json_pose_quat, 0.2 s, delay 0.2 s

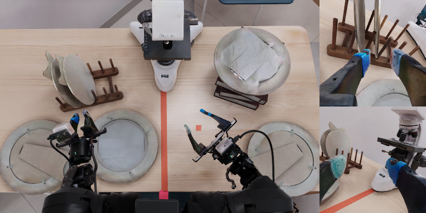R 268 -91 161, 65 70 31, 66 -72 22, 56. L 306 245 117, 97 12 -21, 19 -92 35, 26. Camera 7 3 998, 34 1 -94, -2 -100 -1
{"right": {"position": [0.268, -0.091, 0.161], "rotation": [0.236, -0.507, -0.294, -0.775], "gripper": 0.056}, "left": {"position": [0.306, 0.245, 0.117], "rotation": [0.077, 0.753, 0.189, 0.625], "gripper": 0.026}}

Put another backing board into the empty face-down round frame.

{"right": {"position": [0.278, -0.105, 0.166], "rotation": [0.269, -0.529, -0.143, -0.792]}, "left": {"gripper": 0.025}}
